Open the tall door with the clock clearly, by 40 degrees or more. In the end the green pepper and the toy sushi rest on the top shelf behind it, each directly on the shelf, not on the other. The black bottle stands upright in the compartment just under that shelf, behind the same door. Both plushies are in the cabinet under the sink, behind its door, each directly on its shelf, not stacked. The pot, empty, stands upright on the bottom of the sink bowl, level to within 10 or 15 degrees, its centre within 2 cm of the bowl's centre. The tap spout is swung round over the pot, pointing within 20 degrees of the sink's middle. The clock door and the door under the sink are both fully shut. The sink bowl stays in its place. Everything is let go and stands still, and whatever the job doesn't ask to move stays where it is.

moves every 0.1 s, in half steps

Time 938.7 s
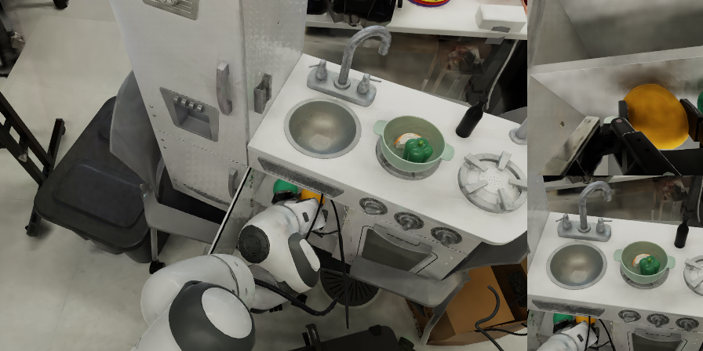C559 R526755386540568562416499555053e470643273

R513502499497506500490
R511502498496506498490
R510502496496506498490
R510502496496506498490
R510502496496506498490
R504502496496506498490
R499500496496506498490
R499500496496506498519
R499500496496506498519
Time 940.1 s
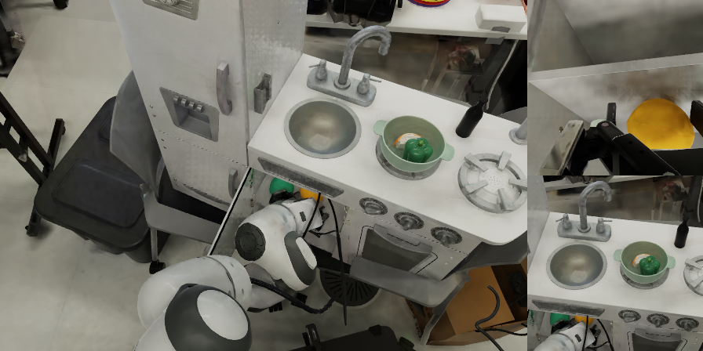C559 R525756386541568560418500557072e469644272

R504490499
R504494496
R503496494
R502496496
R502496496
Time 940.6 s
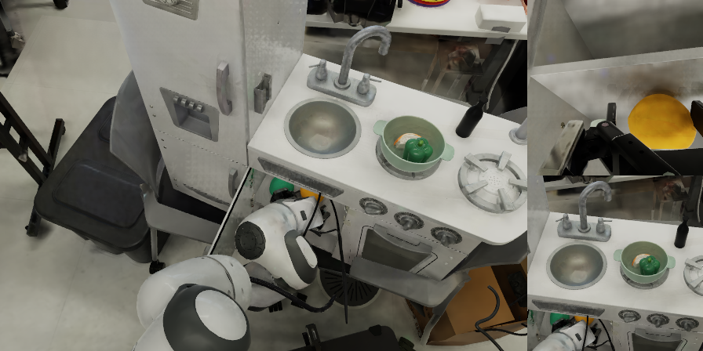C559 R526755387542568560418500557072e468643272

R496484484
R494470473497500503500
R481456447493494507500
R467448425490488509500
R445444396481480512500
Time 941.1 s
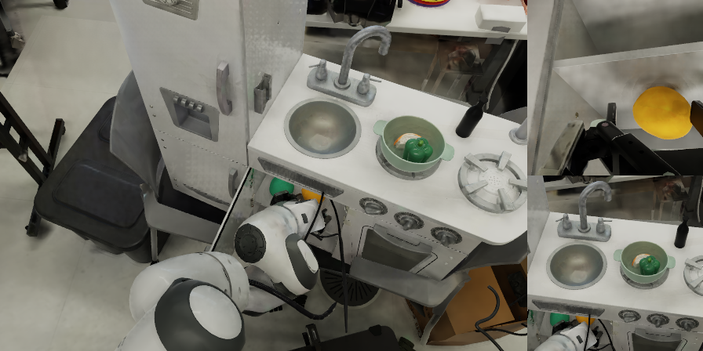C559 R525750380541570559418500557072e467634272

R432440375474472516500
R421422363471470518492
R419400363471468521492
R429368389474472519475
R436346415478476517481
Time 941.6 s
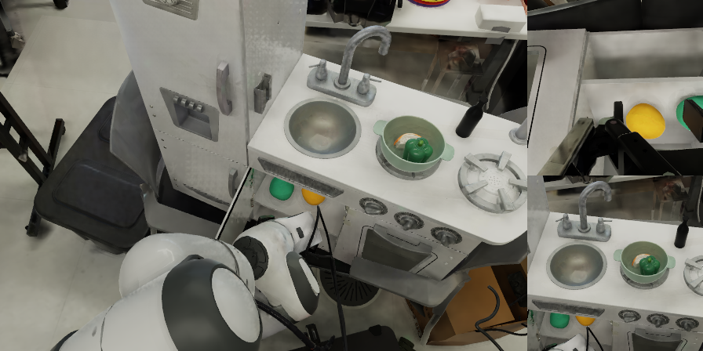C559 R514738360527582551411502545055e470605269

R447334442484482515466
R457336456485488511476
R458340465487492509466
R452344471487496506476
R414372483488512505477
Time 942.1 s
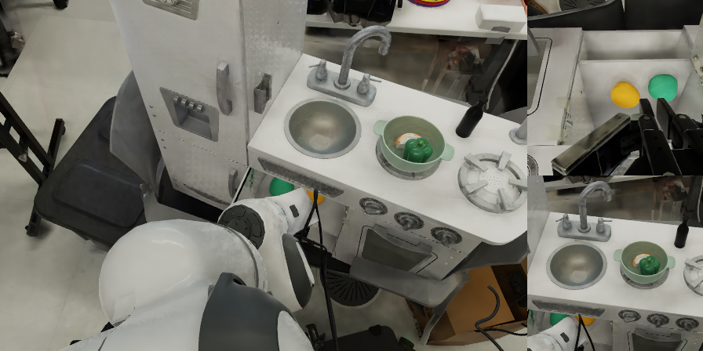C559 R505712353521587545409500542009e476577254

R376400494493528504488
R339442517497546503495
R320476540503556500500
R326496558506560497500
R342508573509562492500
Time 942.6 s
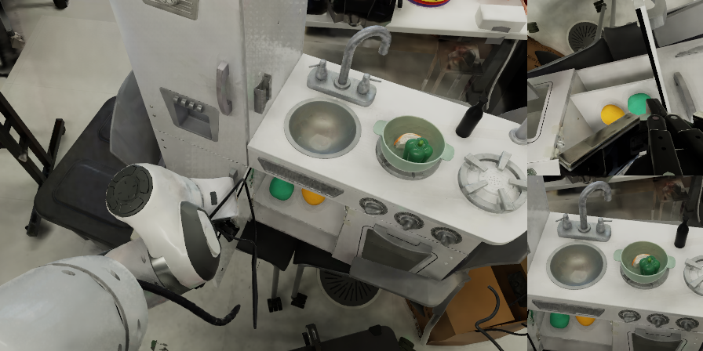C559 R473704349527591531425500566000e460575238

R395542574510548491500
R433574572512536489500
R474594564510520491500
R493604555509510492500
R496590547507504496500
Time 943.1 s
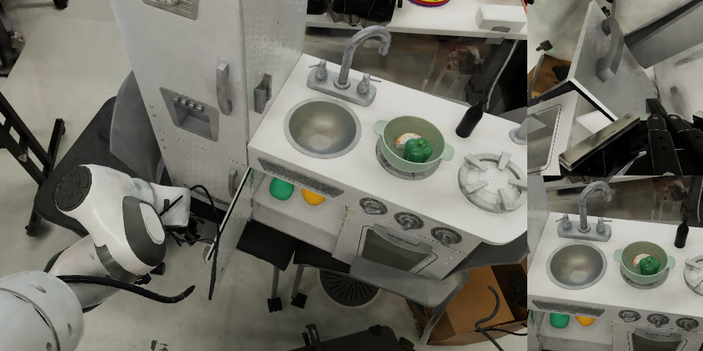C559 R462717352537589526439503579000e447591239

R494572544507502499500
R494550538508500503500
R497534532510498505500
R497520532510498505500
R496512534510498505500
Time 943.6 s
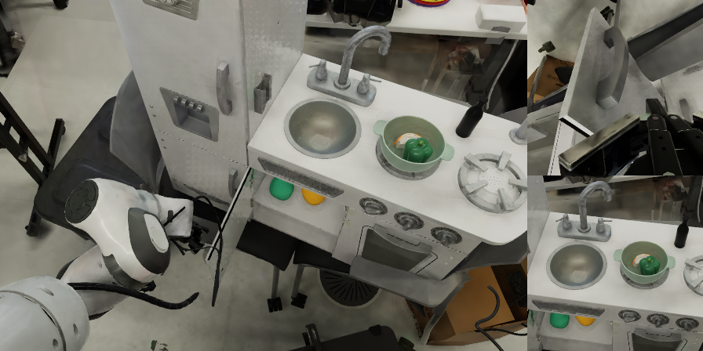C559 R463725351539588525440504580000e445598242

R494506532508498506500
R493504534508498506500
R494504532508498506500
R494504532508498506500
R496506528506498503500
R495504521
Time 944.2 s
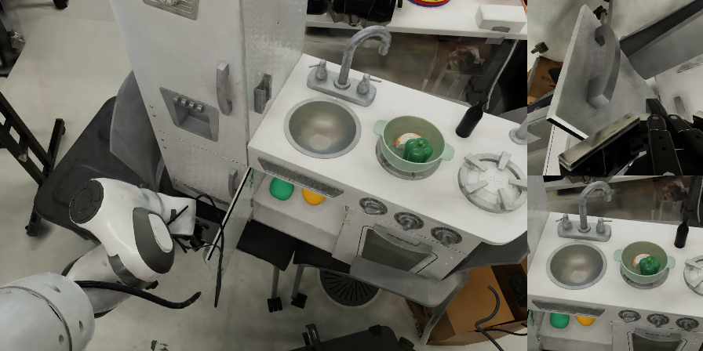C559 R463725354537589528440500580000e445598243

R495504515
R494502508
R497502503
hold
hold
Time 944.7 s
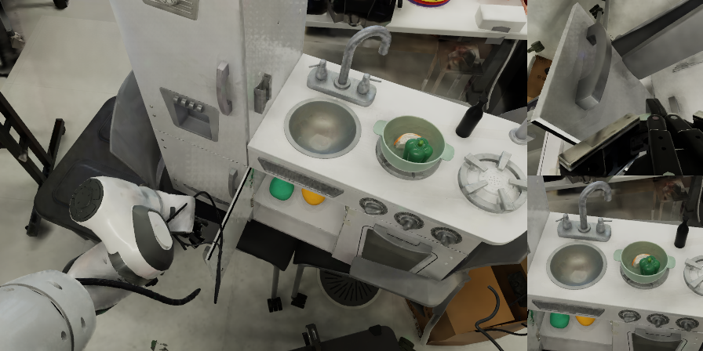C559 R462726356537588529439500579000e445599244

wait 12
R509498495
R517498492
R527498489
R532496487
R545494481501492501500
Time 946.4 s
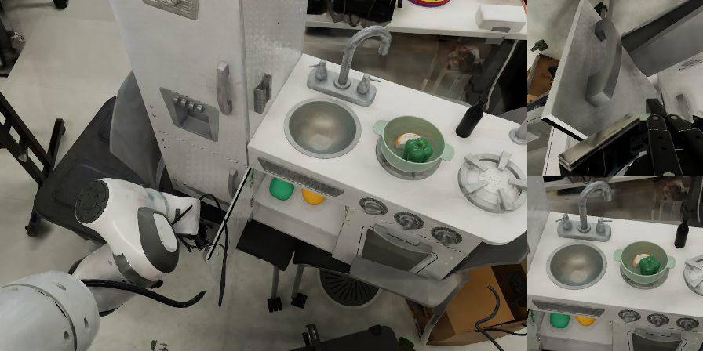C559 R466727355538588528440501580000e446599244

R556494473501488501500
R582492466500482503500
R602492461498480504500
R619490467497478506500
R624492476497476506500
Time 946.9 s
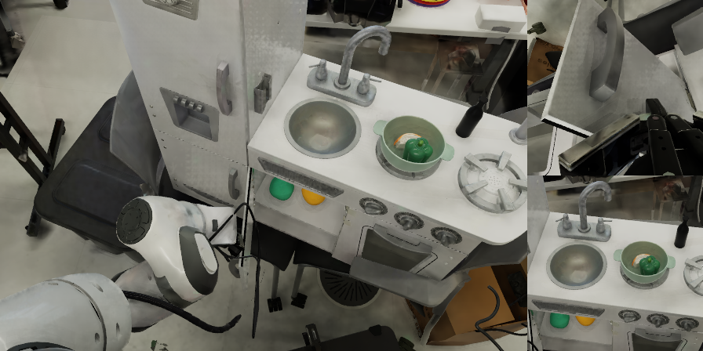C559 R484727351537587533433501574000e450595247

R622492492495474507500
R616492505495470507500
R606490525495470507500
R599488540498470507500
R578486548498472507500
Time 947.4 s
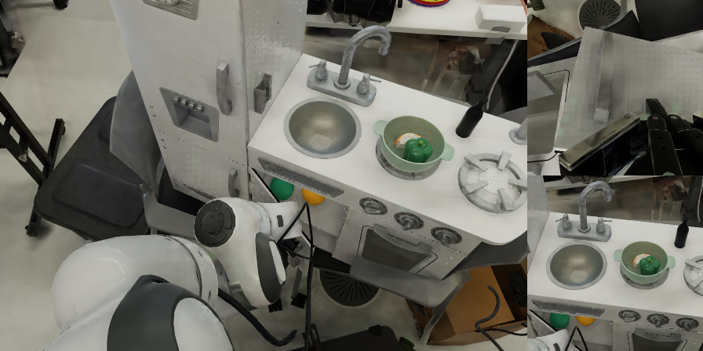C559 R508727354532588536423502564000e466590259

R561488552500474506500
R539488551500476506500
R525490548501478504500
R514492542500482503500
R508494536500484503500
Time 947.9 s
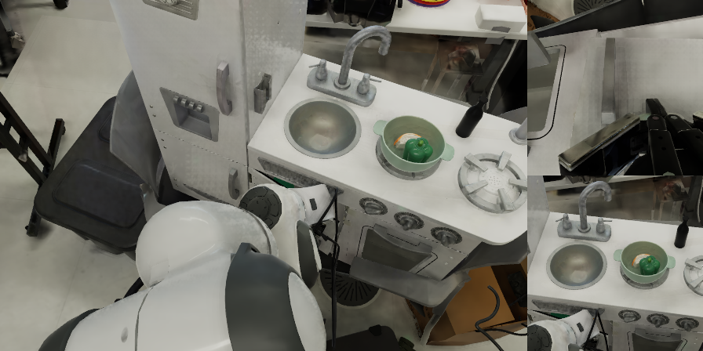C559 R518726361527588539417501556000e480589266

R506494530500486503500
R504496526500486503500
R505496523500488503500
R502496520501490501500
R499494520501492501500
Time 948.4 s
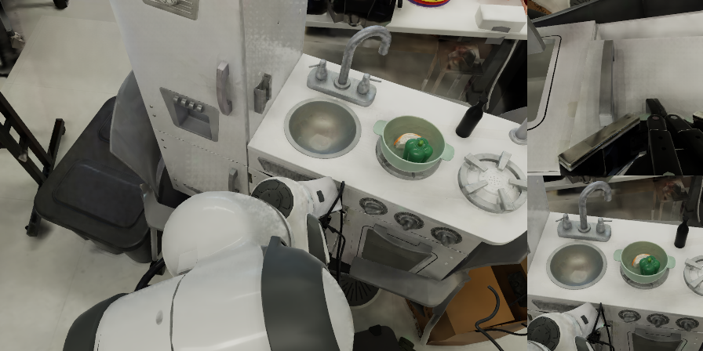C559 R520726365525588540415500552000e484589268

R499494520501494501500
R498496521501494501500
R499498520500494500500
R502500520499494501500
R503502519
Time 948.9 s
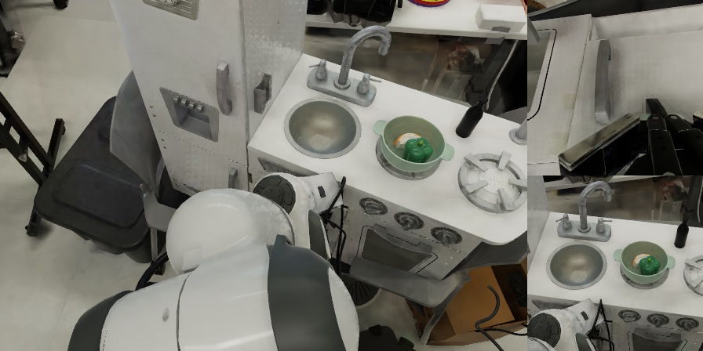C559 R521725367524588541414499552000e485589269

R502504514
R502506511
R501504510
R501504510
R501504510
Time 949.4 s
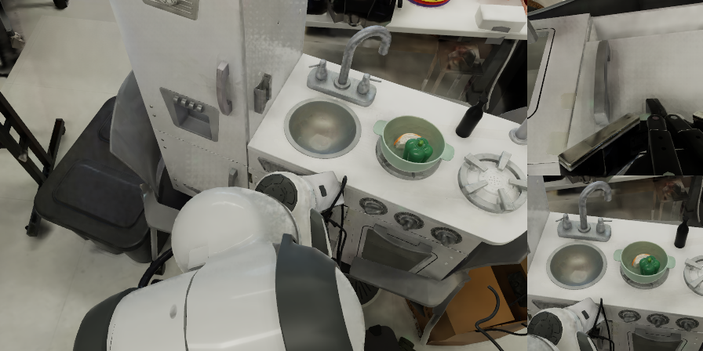C559 R521725368523588541414499551000e486589269

R501504510
R502502509
R504500507
R504498507
R504498507
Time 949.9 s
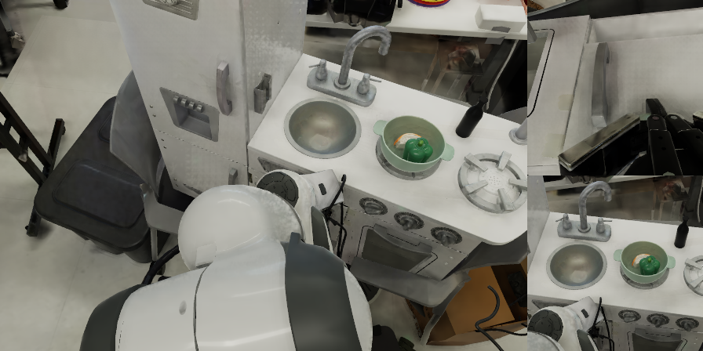C559 R520726368523589540413500550000e487589269

R504496507
R504496507
R494486497
R487476485
R469456466
R450436445
R425404438507500496514
R407380433512502495505
R393358451520502492512
